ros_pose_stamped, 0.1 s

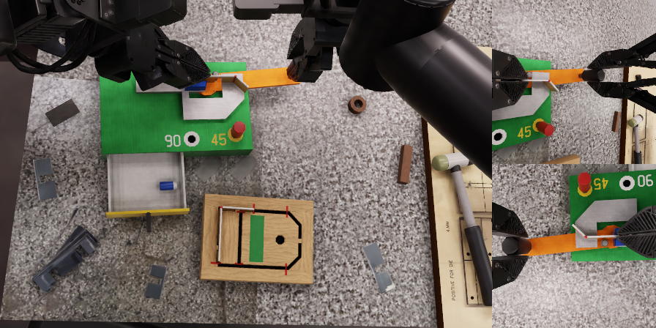R 532 -46 88, 0 0 -100, 94 35 0, 23. L 469 83 81, 26 -66 -70, -93 -37 0, 2. Camera 142 55 866, 28 -9 -96, 30 -94 18
right_pose: {position: {x: 0.5323, y: -0.0463, z: 0.0880}, orientation: {x: -0.572, y: -0.820, z: 0.000, w: 0.003}}
right_gripper: {position: 0.0227}
left_pose: {position: {x: 0.4691, y: 0.0834, z: 0.0806}, orientation: {x: 0.765, y: -0.517, z: 0.318, w: 0.217}}
left_gripper: {position: 0.0018}

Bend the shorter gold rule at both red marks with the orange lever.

right_pose: {position: {x: 0.5321, y: -0.0464, z: 0.0879}, orientation: {x: -0.572, y: -0.821, z: 0.000, w: 0.003}}
right_gripper: {position: 0.0086}
left_pose: {position: {x: 0.4716, y: 0.0773, z: 0.0805}, orientation: {x: 0.765, y: -0.517, z: 0.318, w: 0.217}}
left_gripper: {position: 0.0000}
